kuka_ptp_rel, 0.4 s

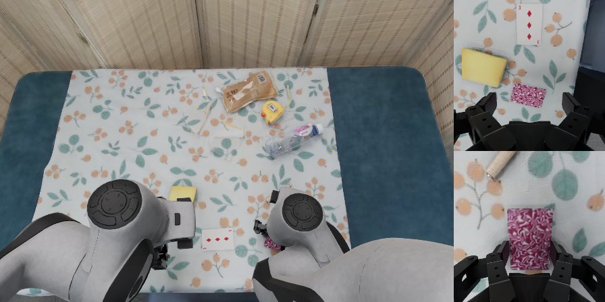R joints 9 9 10 -161 -9 169 -4, 343 -122 16, 0 -1 -100, -24 -97 1, 53. L joints -23 -24 8 -165 5 141 20, 324 154 152, -1 0 -100, -100 -9 1, 85. Camera 240 2 863, 38 2 -92, 1 -100 -1

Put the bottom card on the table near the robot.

R: PTP_REL {A1 -0.15, A2 -0.23, A3 0.14, A4 -0.06, A5 -0.24, A6 -0.21, A7 0.06}
R: GRIP(85.0)
L: GRIP(85.0)
